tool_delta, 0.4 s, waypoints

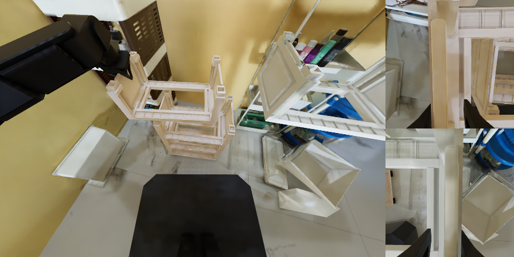R 638 184 252, 4 95 32, 98 2 -19, 25. L -265 273 401, 0 95 32, 100 2 -5, 25. Base. Camera 937, 0 87 50, 100 0 0

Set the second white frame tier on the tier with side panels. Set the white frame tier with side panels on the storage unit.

R519503462500499499475 L500559501498500505475 B500500500
